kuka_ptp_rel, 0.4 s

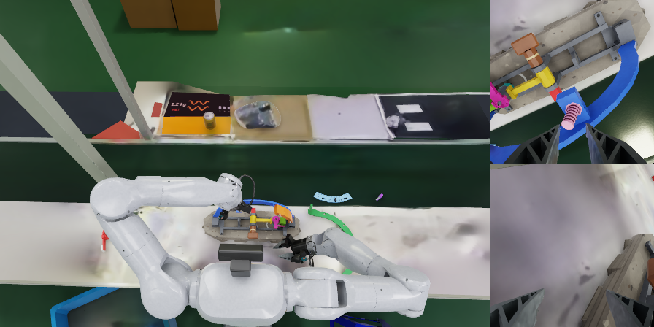R joints -79 -12 31 -109 -28 -40 11, 216 -132 68, 0 82 -57, 54 48 69, 44. L joints -45 -59 33 -125 5 -29 -52, 331 37 292, 24 -10 -97, 45 90 2, 19. Camera -124 -32 1317, 53 4 -85, 3 -100 -2

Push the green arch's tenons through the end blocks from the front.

R: PTP_REL {A1 1.02, A2 0.45, A3 0.27, A4 1.51, A5 -2.31, A6 -2.42, A7 1.85}
R: GRIP(45.0)
L: GRIP(18.8)
